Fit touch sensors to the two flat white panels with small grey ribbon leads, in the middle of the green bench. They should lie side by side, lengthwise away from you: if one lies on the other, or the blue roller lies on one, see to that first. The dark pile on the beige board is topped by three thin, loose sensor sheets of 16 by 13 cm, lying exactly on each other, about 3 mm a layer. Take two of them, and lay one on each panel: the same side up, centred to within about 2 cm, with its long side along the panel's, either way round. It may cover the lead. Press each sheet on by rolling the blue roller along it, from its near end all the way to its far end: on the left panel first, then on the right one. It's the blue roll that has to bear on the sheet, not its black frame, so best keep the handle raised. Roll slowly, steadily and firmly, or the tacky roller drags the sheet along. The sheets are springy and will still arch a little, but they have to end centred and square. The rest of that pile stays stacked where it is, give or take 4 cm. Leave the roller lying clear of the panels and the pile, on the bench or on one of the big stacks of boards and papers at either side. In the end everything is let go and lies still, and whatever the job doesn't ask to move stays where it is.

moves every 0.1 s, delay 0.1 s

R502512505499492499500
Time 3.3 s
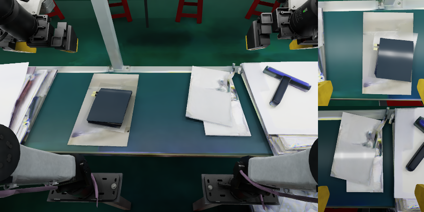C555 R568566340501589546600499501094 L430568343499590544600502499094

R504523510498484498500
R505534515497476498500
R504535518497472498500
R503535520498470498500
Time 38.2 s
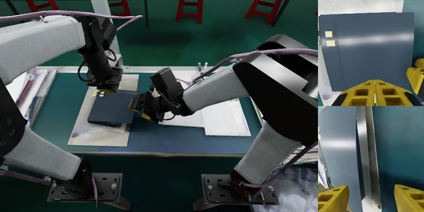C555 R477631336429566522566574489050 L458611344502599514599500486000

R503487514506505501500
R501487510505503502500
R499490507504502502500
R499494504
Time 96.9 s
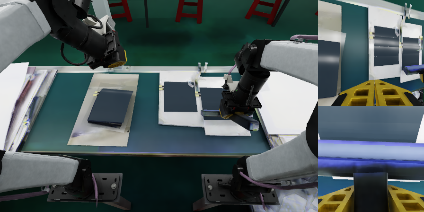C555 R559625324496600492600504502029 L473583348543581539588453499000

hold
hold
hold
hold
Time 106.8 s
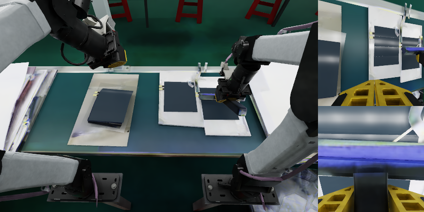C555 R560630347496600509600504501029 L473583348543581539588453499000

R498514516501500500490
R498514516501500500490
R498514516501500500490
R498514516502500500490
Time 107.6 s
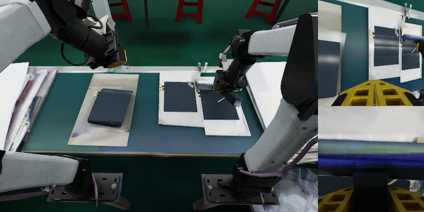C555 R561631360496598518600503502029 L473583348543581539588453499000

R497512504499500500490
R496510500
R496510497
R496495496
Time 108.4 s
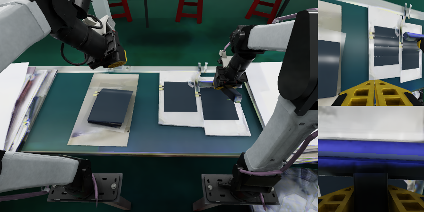C555 R561628362496599516600504502029 L473583348543581539588453499000

R497457500
R506456499505503499490
R514458499506505498490
R528471500509509497490
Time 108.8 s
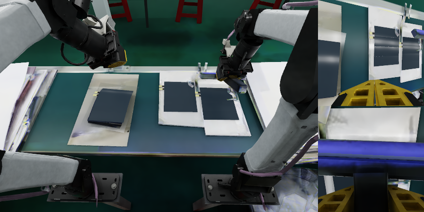C555 R562617363496599516600503502029 L473583348543581539588453499000

R540482502511512496490
R543492504512512495490
R543499506513512494490
R543500510515512494490
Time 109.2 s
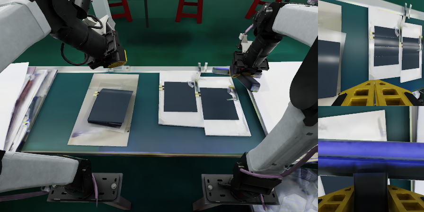C555 R573613361501598522599501490029 L473583348543581539588453499000

R541498512516511494490
R545494515518512493490
R546493516519512492490
R544493516519511492490
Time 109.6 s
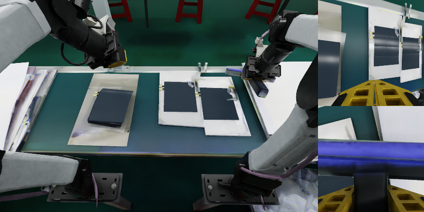C555 R584616361507596527598499478029 L473583348543581539588453499000

R545493516519512492490
R547491517519512491490
R546490517519512491490
R548491517519513491490
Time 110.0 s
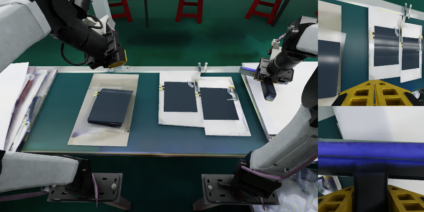C555 R599618362516591537594498465029 L473583348543581539588453499000

R549494516518513492490
R547495516517513492490
R548501516517514492490
R547505515518515492490
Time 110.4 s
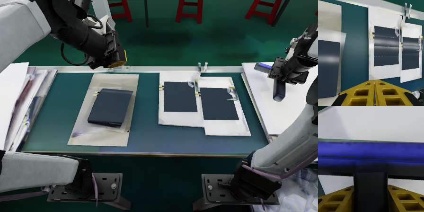C555 R613617364527585545588497453029 L473583348543581539588453499000

R538504513516512493490
R529513513513508494490
R521521514511505494490
R514520514509503495490
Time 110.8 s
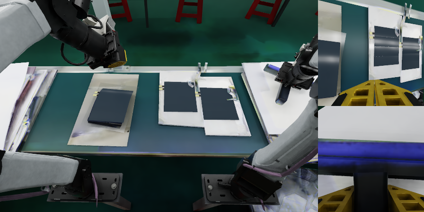C555 R623623364534581548583499444029 L473583348543581539588453499000

R510516511508502496490
R510504510508502495490
R508506508507502496490
R506505506506502497524 L500499500500500500524
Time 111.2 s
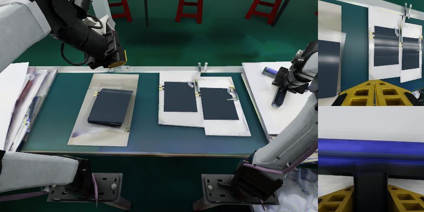C555 R624629366536579550582499443029 L473583348543581539588453499000

R505505504505502498524 L500500500500500500524
R504504502504502498521 L500500500500500500517
R503505502503501499500
R502505501503501499500
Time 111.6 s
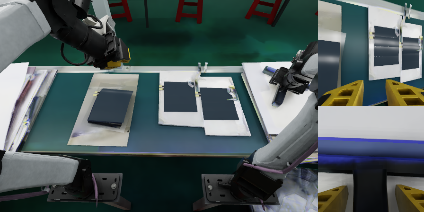C555 R625629367537577552582499443052 L473583348543581539588453499024

R502505501
R501505501
R496490496 L500500500500500500524
R492476492 L500500500500500500524
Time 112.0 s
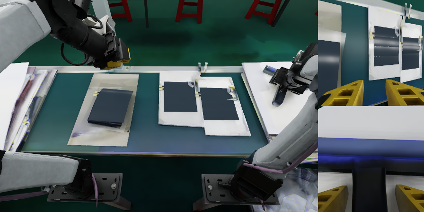C555 R626629368539575554582499442052 L473583348543581539588453499030

R491472490 L500500500500500500512
R489459488500500500505 L500499500500500500524
R489452489501500500505 L500499500500500500524
R490454490 L500500500500500500513
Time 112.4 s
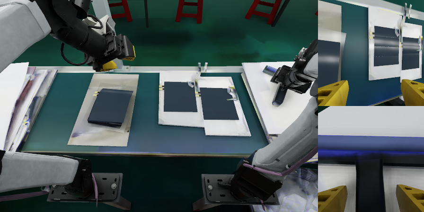C555 R624624365538577552581500442055 L473583348543581539588453499065

R489456491501500499524 L500500500500500500524
R489461491501500499524 L500500500500500500523
R490465491501500499513 L500500500500500500513
R492467492
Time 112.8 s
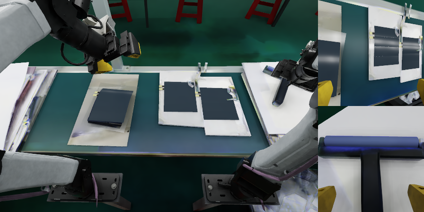C555 R621615361537577552581500441080 L473583348543581539588453499094

R493469494
R494470496502500497500
R495470497503500497500
R495471498503499497500
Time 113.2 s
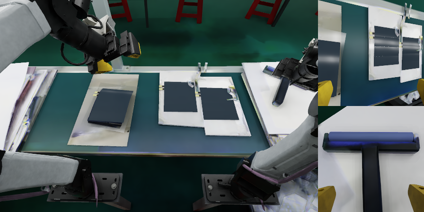C555 R619612358537578550581500441080 L473583348543581539588453499094

R495471499503499497500
R495471499503499497500
R496472500503499497500
R497474502503499497500
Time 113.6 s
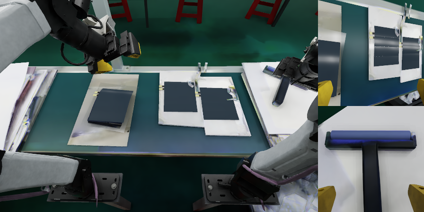C555 R618610357536579550581500441080 L473583348543581539588453499094

R498476503504499496500
R498477503504499496500
R498477503504499496500
R498478503503499496500
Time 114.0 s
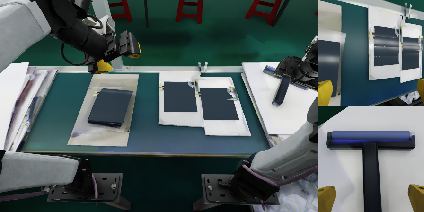C555 R618609356537578550581500441080 L473583348543581539588453499094

R499481503503499497500
R499487503
R500496501
hold
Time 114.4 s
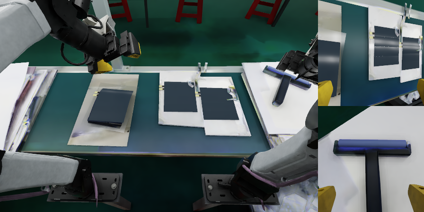C555 R618603357539575553581500441080 L473583348543581539588453499094

hold
hold
hold
hold
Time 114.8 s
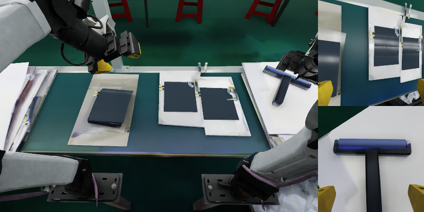C555 R618604357538576553581500441080 L473583348543581539588453499094

hold
hold
hold
hold
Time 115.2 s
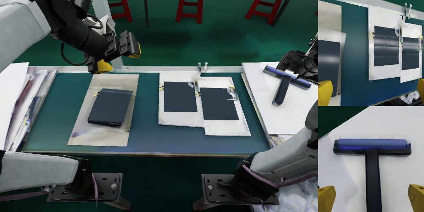C555 R618604357538576553581500441080 L473583348543581539588453499094

hold
hold
hold
hold
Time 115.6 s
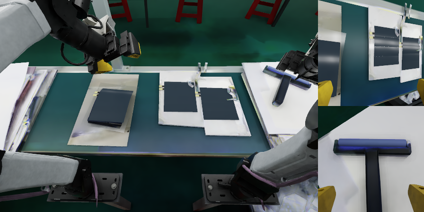C555 R618604357538576553581500441080 L473583348543581539588453499094

hold
hold
hold
hold
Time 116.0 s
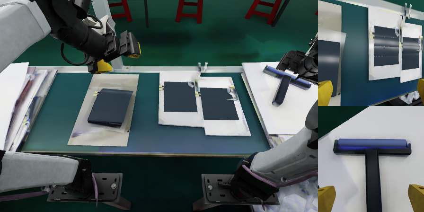C555 R618604357538576553581500441080 L473583348543581539588453499094

done
